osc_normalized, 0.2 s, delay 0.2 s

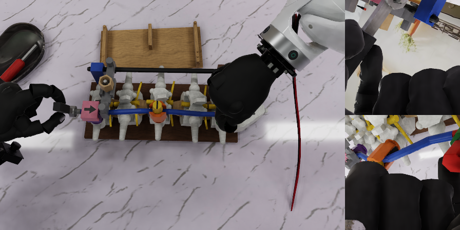R 376 -92 140, 0 0 -100, 44 -90 0, 15, tips -11 -131 204, -4 -148 196, -24 -125 103, -9 -127 94, 10 -120 89. L 374 210 150, 0 -97 -23, 93 -8 36, 11, tips 3 150 190, 4 160 183, -15 136 94, 0 135 82, 16 127 79. Camera 151 -2 700, 35 2 -93, 0 -100 -2

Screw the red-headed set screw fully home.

[0.000, 0.000, 0.000, 0.000, 0.000, 0.000, 1.00, 0.000, 0.000, 0.000, 0.000, 0.000, 0.000, 0.000, 0.000, 0.000, 0.000, 0.000, 0.000, 0.000, 0.000, 0.000, -0.012, -0.006, -0.005, -0.004, -0.062, -0.002, 1.00, 0.000, 0.000, 0.000, 0.000, 0.000, 0.000, 0.000, 0.000, 0.000, 0.000, 0.000, 0.000, 0.000, 0.000, 0.000]
